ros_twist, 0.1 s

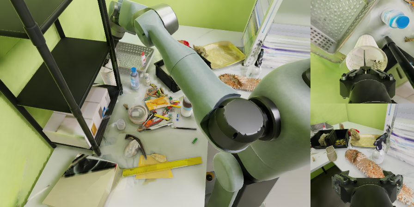R 300 -321 128, 78 24 -57, 27 -96 -4, 103. L 664 470 150, -3 47 -88, -99 -12 -4, 5. Camera -179 441 875, 58 -17 -80, -28 -96 0

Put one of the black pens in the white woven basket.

right_twist: {linear: {x: 0.000, y: 0.000, z: 0.000}, angular: {x: 0.00, y: 0.00, z: 0.00}}
right_gripper: {position: 0.103}
left_twist: {linear: {x: 0.008, y: 0.001, z: -0.065}, angular: {x: 0.00, y: -0.04, z: 0.00}}
left_gripper: {position: 0.000}
